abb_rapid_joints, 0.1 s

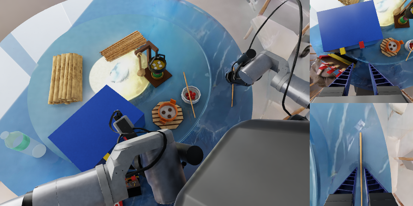R joints 13 -58 -11 -87 -44 61 -37, 225 -635 -10, 21 -37 -91, -87 -49 0, 22. L joints -104 32 -79 -122 67 88 -19, 314 -42 199, 47 -8 -88, -17 -99 0, 50. Camera 161 37 825, 31 -34 -89, -74 -67 0
T_ROB_R: MoveAbsJ [12.7,-57.6,-10.8,-86.7,-43.9,60.7,-36.8], vmax, fine, tool0;
T_ROB_R: g_MoveTo 22.1;
T_ROB_L: MoveAbsJ [-103.8,31.8,-79.1,-122.1,67.4,88.1,-18.7], vmax, fine, tool0;
T_ROB_L: g_MoveTo 49.6;

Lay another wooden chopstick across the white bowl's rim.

T_ROB_R: MoveAbsJ [11.5,-56.8,-9.6,-84.7,-43.2,59.7,-37.2], vmax, fine, tool0;
T_ROB_R: g_MoveTo 19.2;
T_ROB_L: g_MoveTo 50.4;
